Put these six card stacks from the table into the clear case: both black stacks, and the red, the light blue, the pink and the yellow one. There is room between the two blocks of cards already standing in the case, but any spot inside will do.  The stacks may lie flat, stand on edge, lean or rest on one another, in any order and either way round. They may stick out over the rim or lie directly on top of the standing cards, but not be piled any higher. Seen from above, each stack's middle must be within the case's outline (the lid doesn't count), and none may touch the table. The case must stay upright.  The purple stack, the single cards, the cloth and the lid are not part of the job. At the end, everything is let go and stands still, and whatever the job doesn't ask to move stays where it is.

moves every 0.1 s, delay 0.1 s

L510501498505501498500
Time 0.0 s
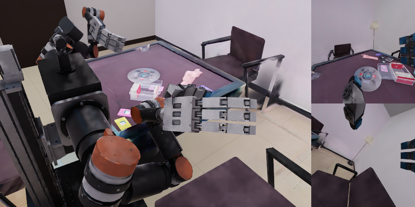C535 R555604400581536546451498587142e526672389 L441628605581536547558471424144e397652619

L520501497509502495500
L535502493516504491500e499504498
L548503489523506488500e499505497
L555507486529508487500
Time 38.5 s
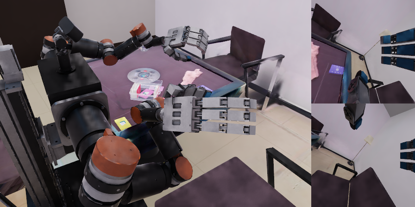C535 R555604400581536546451498587141e526672389 L558621541573562528567427487062e435643576

L508491503490489498500e498508499
L506494503490489498500e498508499
L504498503490490499500e498508499
L502501503489490500500e498507499
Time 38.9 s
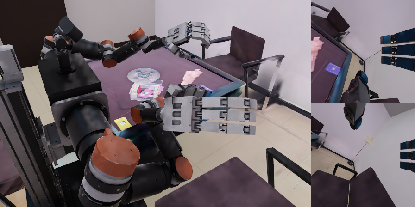C535 R555604400581536546451498587141e526672389 L561618543570565530565425511062e434647576

L499505503489490501500e497508500
L497510503490490502500e497508500
L496513503491490503500e498507499
L495516503490491504500e498507499
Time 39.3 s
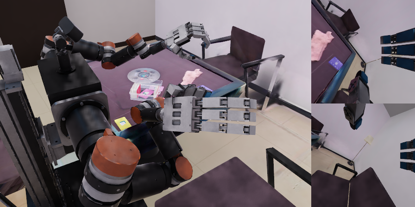C535 R555604400581536546451498587141e526672389 L560621545563572530564430533062e433650576

L493520503490491504500e498507500
L491523502492491505500e497506500
L489525502492492506500e497506500
L488527501492492506500e497507500
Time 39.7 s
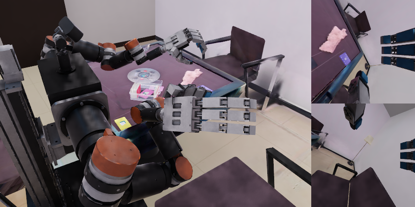C535 R555604400581536546451498587141e526672389 L557630546554580527563440550062e432653576

L487530501492492507500e498506499
L485531500493493507500e497506500
L484530501494493507500e497505501
L483530501494493508500e498505500
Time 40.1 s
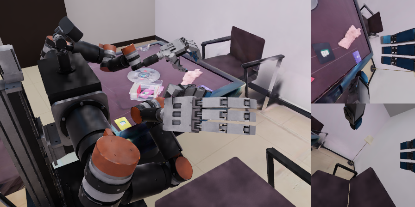C535 R555604400581536546451498587141e526672389 L549645547540589522561456566062e431655576

L483530500495494508500e498505500
L483529499496495507500e498504500
L482527500497495507500e498504500
L483525500497495507500e498503500
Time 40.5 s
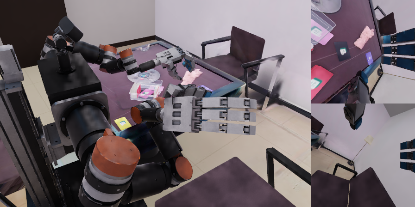C535 R555604400581536546451498587141e526672389 L541658547527594519559468574062e430657576

L484523500497495506500e499503499
L485520500498496506500e499503500
L487517500498497505500e499502500
L488514500498497504500e499502501
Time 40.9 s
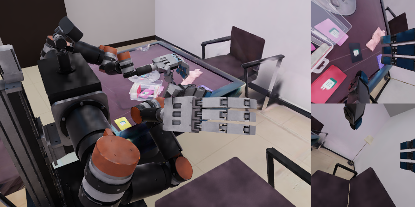C535 R555604400581536546451498587141e526672389 L535668547517597516557477579062e430658576

L490511500499498503500e499502500
L494508500500499502500e499501500
L497504500e500500500
Le500500500
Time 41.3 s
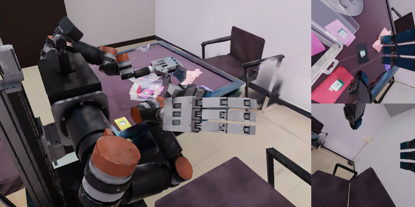C535 R555604400581536546451498587141e526672389 L532672547513598516556479580062e429659576

hold
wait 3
L498509501499498500500
L496518502499497500500
L494522501500496501500
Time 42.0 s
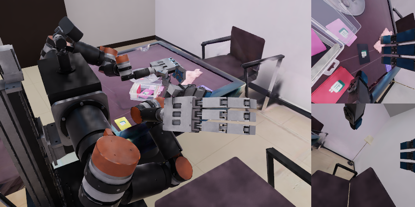C535 R555604400581536546451498587141e526672389 L531675548513598516554480582062e429662574

L493523502500495501500
L496520500500497500500e495516490
L498517500e495513493
L499512500
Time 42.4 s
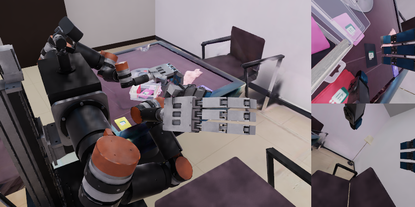C535 R555604400581536546451498587141e526672389 L529684548512598516550480584062e427667572

L500507500
L500504500
L500502500
L498501496500498500500
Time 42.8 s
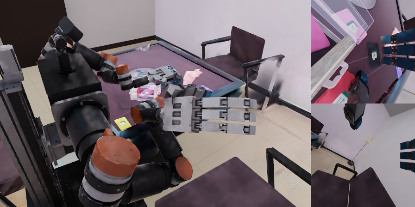C535 R555604400581536546451498587141e526672389 L529686548512598516550480584062e426668570

L497501491
L493500485500498500500
L489500483500497500500
L487501483500497500500
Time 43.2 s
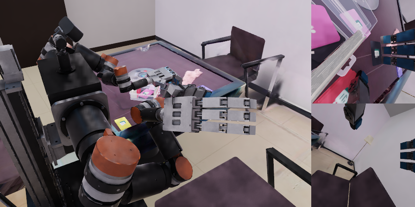C535 R555604400581536546451498587141e526672389 L526686543511598517546480586062e427669565

L485501484500497500500
L487500488
L490500492500499500500
L495499497
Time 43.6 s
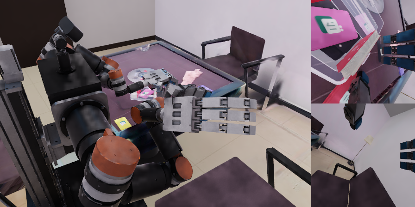C535 R555604400581536546451498587141e526672389 L521686538511598517543479588061e427671561

L499498499
L501491501
L503484501
L506485496503509503500
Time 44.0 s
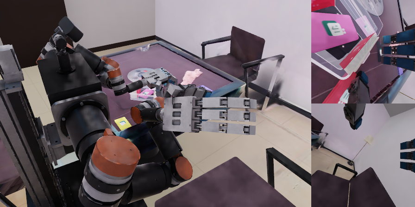C535 R555604400581536546451498587141e526672389 L520682538511598518543479588062e427669564

L508487491506518506500
L504484487507529506506
L500482482506539506506
L490481484503540505500
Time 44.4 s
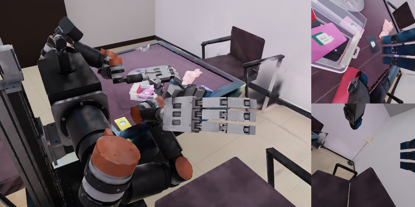C535 R555604400581536546451498587141e526672389 L522677531509597522575478563065e427661577

L481481484500539506500
L480494490498529506500
L481507493496519505500e482487525
L489515496497511503500e489508510
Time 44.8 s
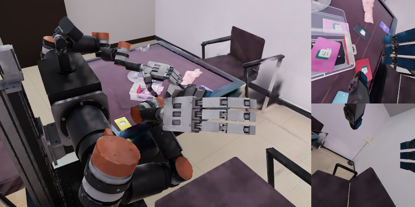C535 R555604400581536546451498587141e526672389 L513674522511598515598487512067e419645600

L497518500498503501500
L498511499
L499502500
hold
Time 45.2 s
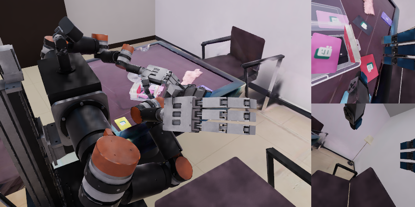C535 R555604400581536546451498587141e526672389 L512678522510599513599488510067e416648602

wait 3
L503508500500499500500
L506516501500497500500
L504517500
L501516499500498501500
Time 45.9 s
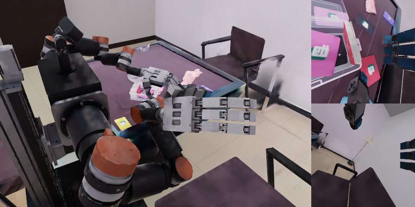C535 R555604400581536546451498587141e526672389 L513683522510599513599488512067e416653600

L501511500
L500507499
L500505500
L500503500
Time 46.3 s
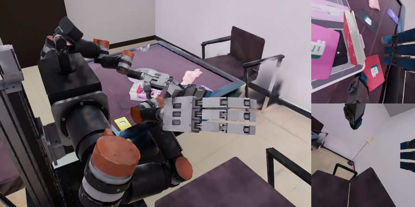C535 R555604400581536546451498587141e526672389 L514687522509599513598489514067e416656599

hold
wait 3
L500500500500501499500
L500501500
hold
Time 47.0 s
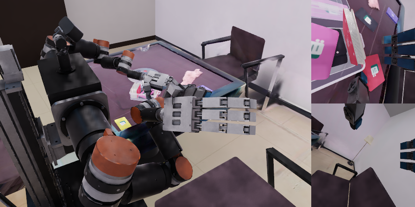C535 R555604400581536546451498587141e526672389 L514687522510599513598488513067e416657599

hold
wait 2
L500500500500500499494
L500500500500500499494
L500500500500500499493
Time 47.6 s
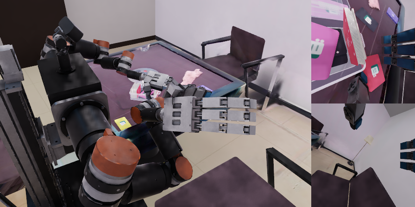C535 R555604400581536546451498587141e526672389 L514687522510599513598488513061e415657599

L500500500500500499494
L500501500500501500494
L500501500500500500494
L500501501500500500493
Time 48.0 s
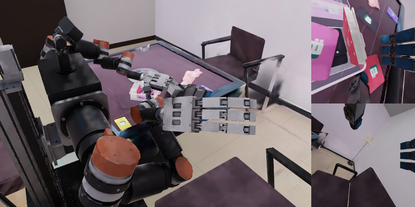C535 R555604400581536546451498587141e526672389 L514688522511599513598487513048e415657599

L500501500500500501493
L500500500501500502493
L500500500501500502492
L502495502
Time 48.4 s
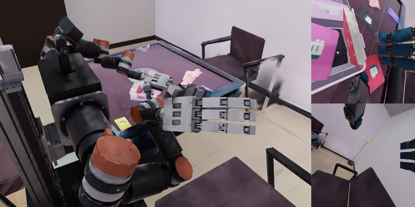C535 R555604400581536546451498587141e526672389 L514687522509599514599490513033e416655599

L504491503
L506487505
L508484507
L505490504
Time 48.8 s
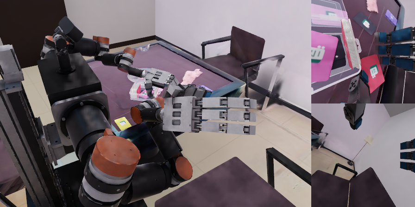C535 R555604400581536546451498587141e526672389 L516682524508599514599490513034e418651600

L501498501
hold
hold
L501493499500500500495
L501485498500500500495
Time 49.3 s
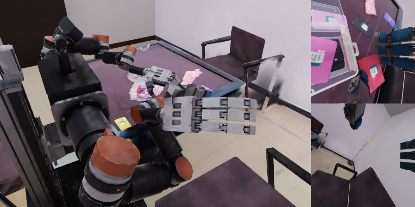C535 R555604400581536546451498587141e526672389 L516680525508599514599490513026e418647601

L498474500500501498500
L495466503499502497500
L484468517499502495500
L473472530499503493500
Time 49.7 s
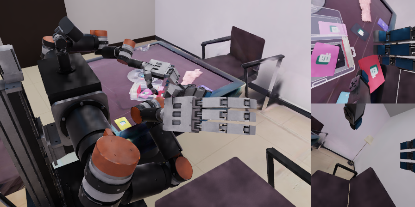C535 R555604400581536546451498587141e526672389 L512668527513598512598486511027e413641606

L469485536499503494500
L468497538499503494500e451501531
L473504533499502496500e456504523
L478508528499500498500
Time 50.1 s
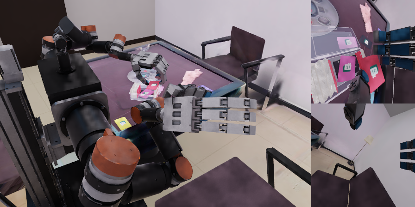C535 R555604400581536546451498587141e526672389 L500664540522597510597477506027e398638617

L484507518
L490507512
L495503505
hold
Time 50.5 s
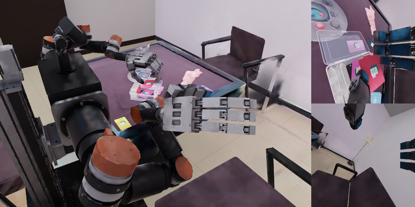C535 R555604400581536546451498587141e526672389 L494666547523597510597476506027e388639622

hold
hold
L500504500
L500507500
L500509500
